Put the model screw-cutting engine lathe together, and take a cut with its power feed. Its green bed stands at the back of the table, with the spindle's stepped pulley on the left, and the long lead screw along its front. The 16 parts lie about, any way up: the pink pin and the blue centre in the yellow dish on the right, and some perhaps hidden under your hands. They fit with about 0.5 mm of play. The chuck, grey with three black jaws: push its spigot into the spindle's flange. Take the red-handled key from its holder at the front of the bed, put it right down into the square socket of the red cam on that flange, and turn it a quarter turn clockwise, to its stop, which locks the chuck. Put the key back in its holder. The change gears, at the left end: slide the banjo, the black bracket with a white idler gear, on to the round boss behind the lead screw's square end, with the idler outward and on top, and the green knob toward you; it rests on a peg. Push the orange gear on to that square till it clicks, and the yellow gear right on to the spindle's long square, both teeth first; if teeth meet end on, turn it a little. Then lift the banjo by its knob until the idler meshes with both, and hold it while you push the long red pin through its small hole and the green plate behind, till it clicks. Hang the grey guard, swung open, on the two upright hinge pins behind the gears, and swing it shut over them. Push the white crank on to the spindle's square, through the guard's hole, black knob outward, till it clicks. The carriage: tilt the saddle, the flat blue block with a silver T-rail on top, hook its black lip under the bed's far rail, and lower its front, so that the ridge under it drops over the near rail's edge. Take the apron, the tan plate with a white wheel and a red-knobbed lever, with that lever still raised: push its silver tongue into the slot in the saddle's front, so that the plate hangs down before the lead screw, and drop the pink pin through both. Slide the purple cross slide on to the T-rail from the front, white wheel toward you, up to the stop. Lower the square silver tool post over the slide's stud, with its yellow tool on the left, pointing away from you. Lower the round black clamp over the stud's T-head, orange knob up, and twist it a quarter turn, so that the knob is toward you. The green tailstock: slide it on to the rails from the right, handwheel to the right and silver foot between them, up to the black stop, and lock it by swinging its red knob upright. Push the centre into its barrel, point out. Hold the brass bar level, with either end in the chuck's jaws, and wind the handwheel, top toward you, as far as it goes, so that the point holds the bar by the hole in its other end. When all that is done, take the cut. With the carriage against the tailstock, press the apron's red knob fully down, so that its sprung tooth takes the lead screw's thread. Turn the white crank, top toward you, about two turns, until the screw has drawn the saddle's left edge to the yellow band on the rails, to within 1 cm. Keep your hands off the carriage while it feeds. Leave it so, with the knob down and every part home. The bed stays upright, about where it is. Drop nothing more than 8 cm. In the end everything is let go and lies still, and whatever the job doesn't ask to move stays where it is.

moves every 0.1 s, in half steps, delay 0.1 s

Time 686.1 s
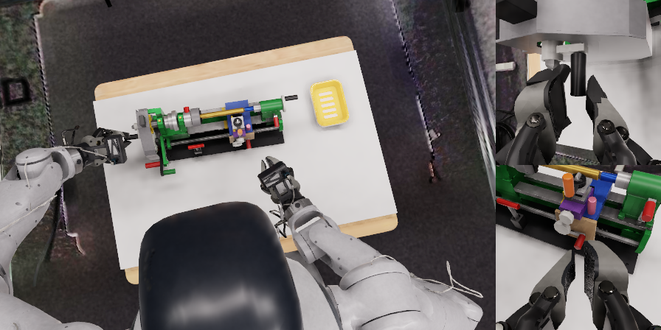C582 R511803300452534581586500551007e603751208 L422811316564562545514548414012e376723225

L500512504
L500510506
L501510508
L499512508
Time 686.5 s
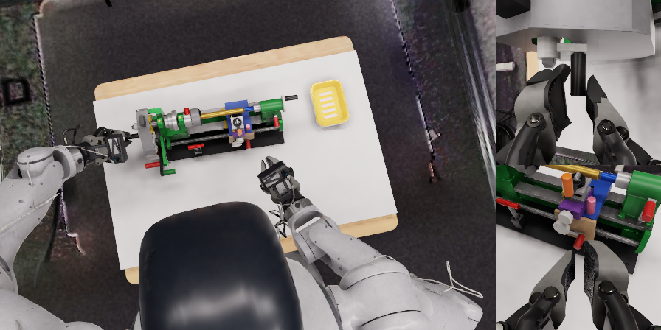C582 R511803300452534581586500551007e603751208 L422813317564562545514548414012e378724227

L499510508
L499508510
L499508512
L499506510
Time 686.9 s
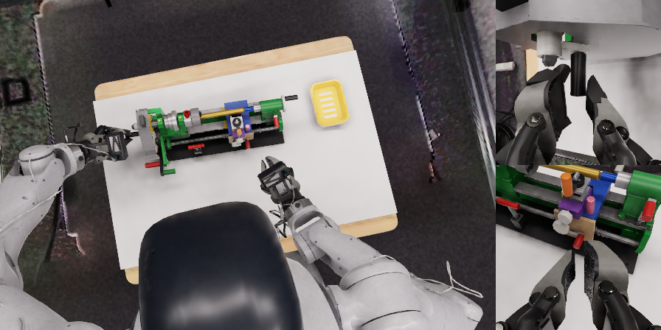C582 R511803300452534581586500551007e603751208 L422815319564561545515548414012e380726229

L499504512
L499504512
L499504512
L499502512
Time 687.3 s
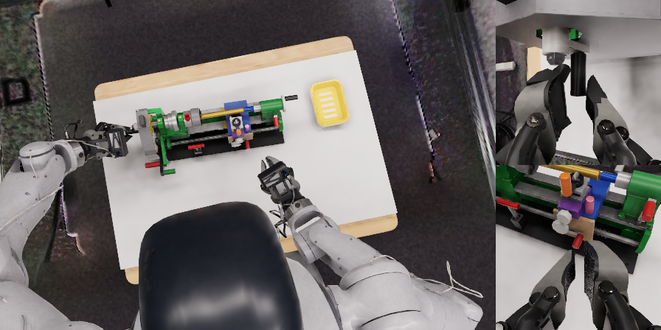C582 R511803300452534581586500551007e603751208 L421816321565561546515548414012e381727231

L499500514
L499500512
L499498512
L499496512
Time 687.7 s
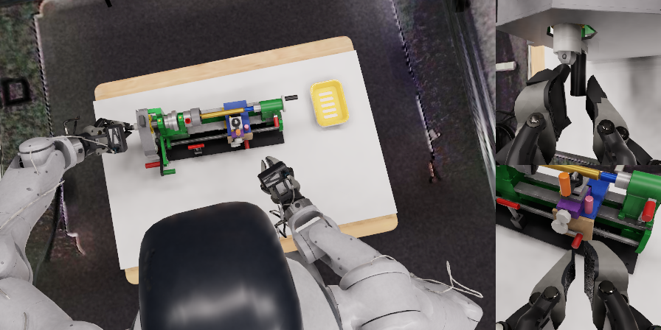C582 R511803300452534581586500551007e603751208 L421816324565561546515548414012e383728233

L499496512
L499494512
L499494512
L499492512
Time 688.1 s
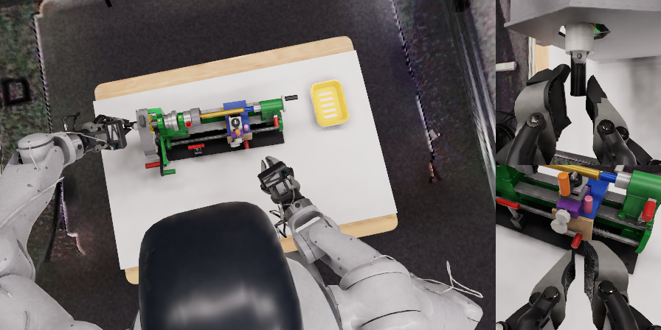C582 R511803300452534581586500551007e603751208 L421815326565561545515548414012e384728235

L499490512
L499488512
L499488512
L499486510
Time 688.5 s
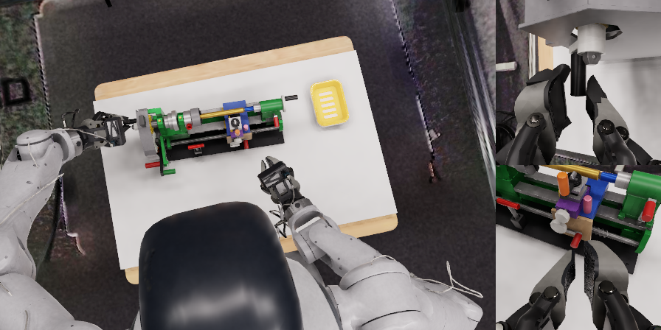C582 R511803300452534581586500551007e603751208 L420814327565562545514548413012e384727236

L499484510
L499484508
L500482506
L500480504
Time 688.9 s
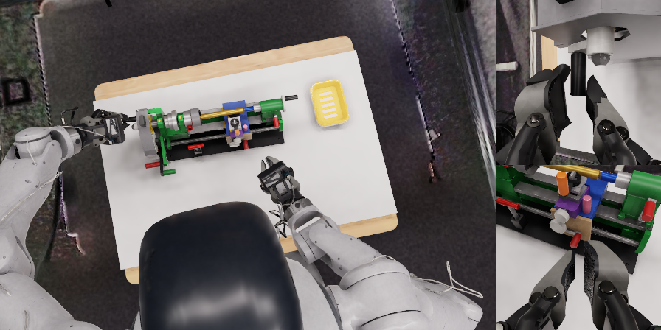C582 R511803300452534581586500551007e603751208 L420812328564562545514548413012e384726236

L500482502
L500488502
L500494502
hold
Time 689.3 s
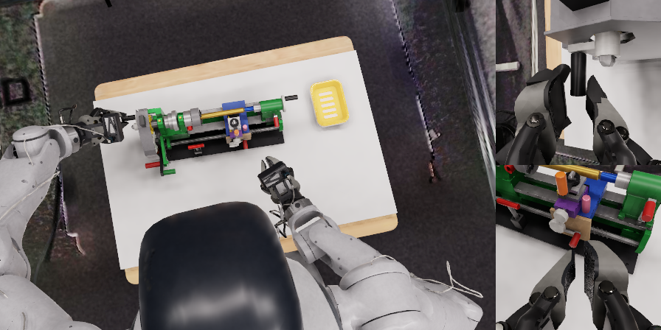C582 R511803300452534581586500551007e603751208 L420809329564562545514548414012e383725235

hold
hold
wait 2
L500498500500500498516
L500498500500500498516
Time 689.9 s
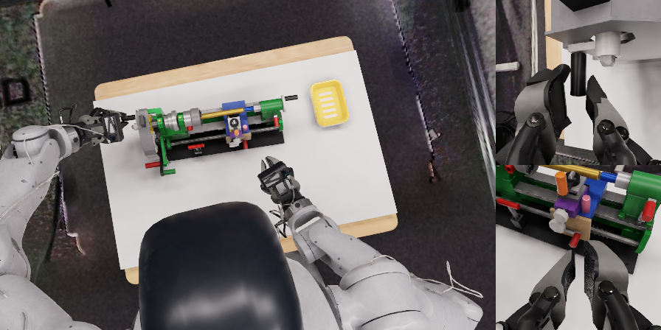C582 R511803300452534581586500551007e603751208 L420809328565562545514548414014e383725235

L500500502500500500511
hold
hold
hold
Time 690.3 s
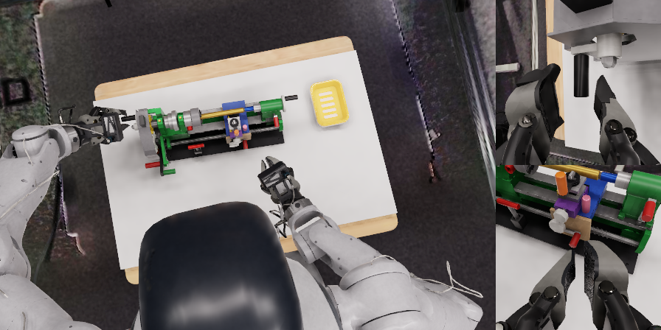C582 R511803300452534581586500551007e603751208 L420809329565561545515548414027e382724235

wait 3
L485486489
L470472477
L460466475
L462464477
L464462475
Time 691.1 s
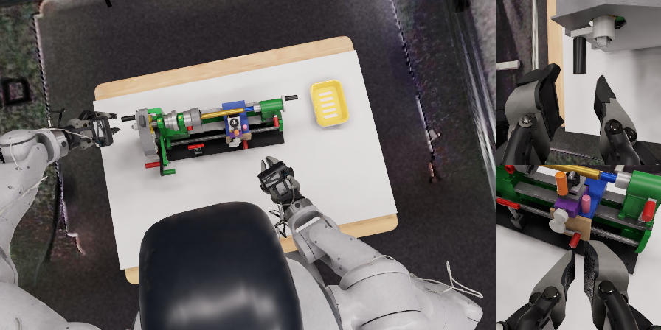C582 R511803300452534581586500551007e603751208 L414804325565561545515548413027e378721231

L462462475
L479478486
L494492498
hold
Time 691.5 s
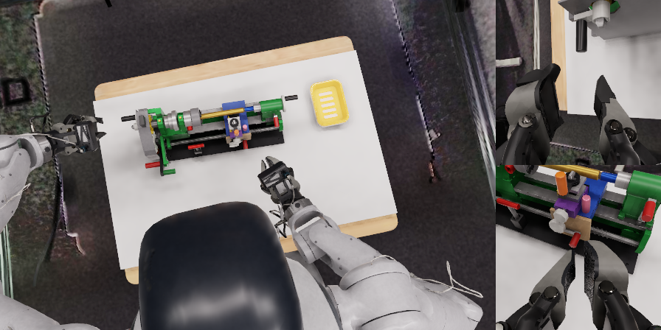C582 R511803300452534581586500551007e603751208 L408798321565561545515548414027e374717226

hold
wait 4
R500500500500500500540
R500500500500500500540
R500500500500500500540
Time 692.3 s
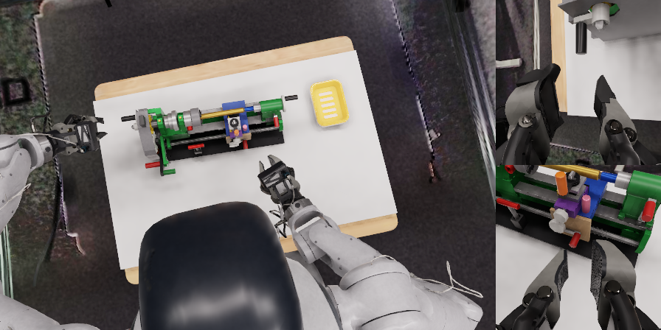C582 R511803300452534581586500551029e603751208 L409798321565561545514548414027e374717226

R500500500500500500520
R500500500500500500509
hold
hold
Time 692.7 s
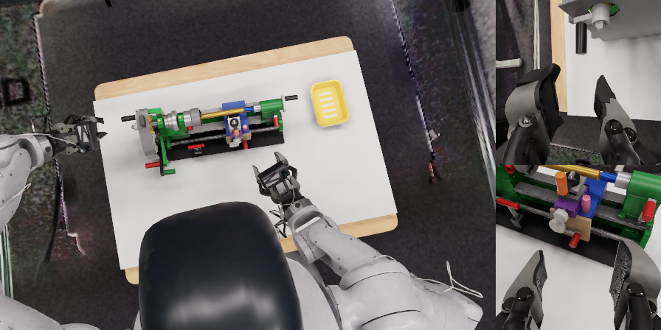C582 R511803300452534581586500551059e603751208 L409798321565561545514548414027e374717226

hold
hold
hold
hold
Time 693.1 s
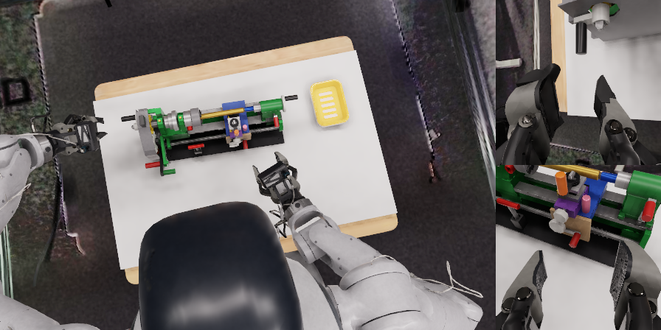C582 R511803300452534581586500551059e603751208 L409798321565561545514548414027e374717226

hold
hold
hold
hold
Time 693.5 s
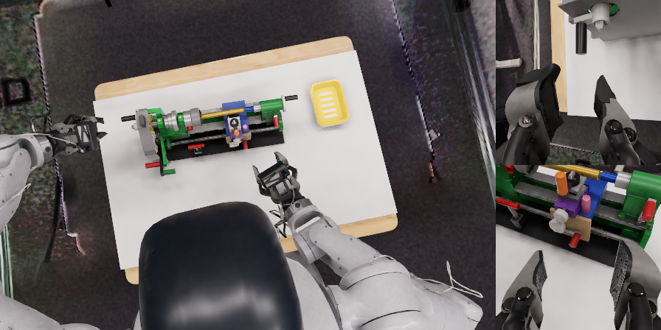C582 R511803300452534581586500551059e603751208 L409798321565561545514548414027e374717226

hold
hold
hold
hold
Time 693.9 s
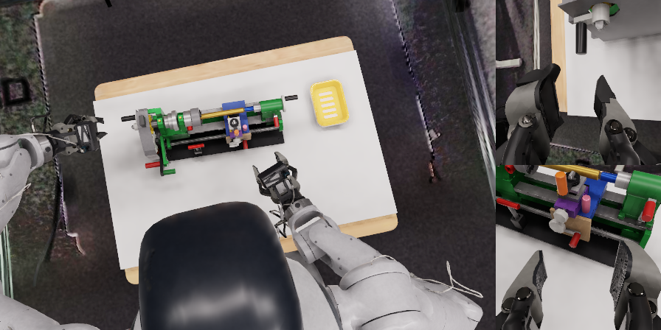C582 R511803300452534581586500551059e603751208 L409798321565561545514548414027e374717226

done
